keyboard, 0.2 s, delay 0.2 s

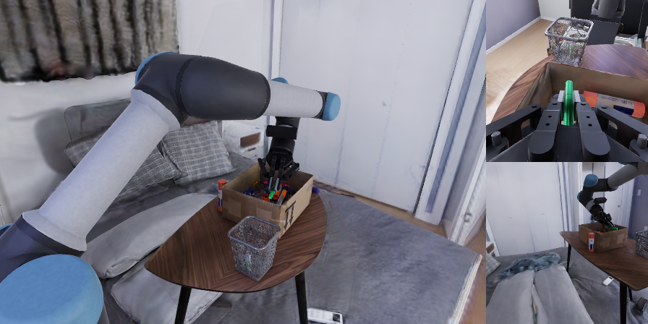R 95 423 768, -24 57 -79, -96 0 29, 10. Camera 544, 0 42 91, 100 -1 0

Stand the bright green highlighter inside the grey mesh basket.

> x10
